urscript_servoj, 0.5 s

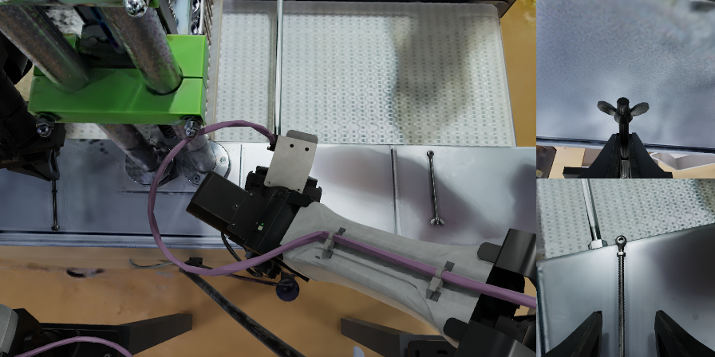R joints 62 111 64 -32 37 70, 263 -28 50, 61 -14 -78, -21 -98 1, 34. L joints 8 115 74 -71 1 -3, 263 339 43, -37 -8 -92, 20 -98 1, 5. Camera 89 -4 696, 26 1 -97, 3 -100 0
servoj([1.0817, 1.9359, 1.1195, -0.5529, 0.6515, 1.2214]) # right
rq_move(159) # right
servoj([0.1435, 2.0144, 1.2986, -1.2465, 0.0230, -0.0493]) # left
rq_move(242) # left

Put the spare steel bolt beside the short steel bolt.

servoj([1.0826, 1.9377, 1.1292, -0.5669, 0.6601, 1.2281]) # right
servoj([0.1363, 1.9825, 1.3170, -1.2713, 0.0191, -0.0397]) # left
rq_move(255) # left
